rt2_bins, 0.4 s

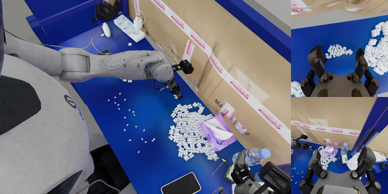R 459 -345 330, 93 25 -26, 26 -97 -1, 120. L 542 75 14, 37 -18 -91, -14 -98 14, 96. Camera 171 -218 855, 24 36 -90, 83 -55 0

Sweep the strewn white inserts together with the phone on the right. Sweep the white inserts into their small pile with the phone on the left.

0 128 128 128 128 128 128 0 111 167 151 128 128 128 50
